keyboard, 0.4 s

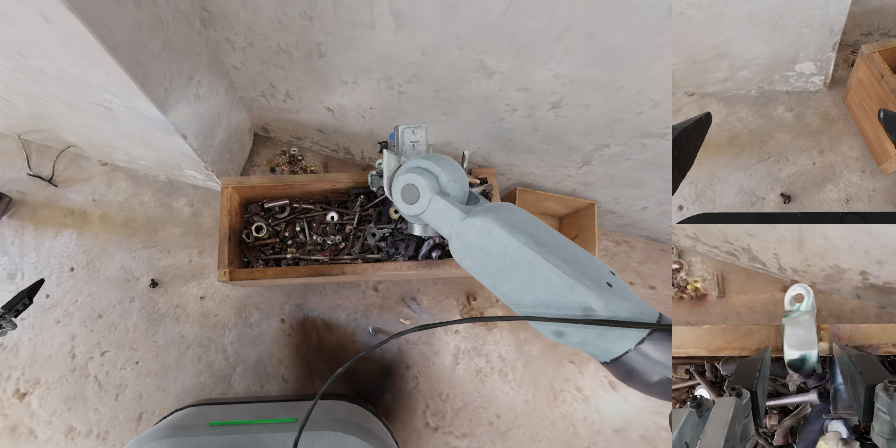R 111 645 294, -4 89 46, 100 0 9, 43. L -485 471 59, 19 56 81, 97 0 -23, 101. Camera 868, 0 96 27, 100 0 0

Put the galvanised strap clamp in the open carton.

R> f7 w4 x1
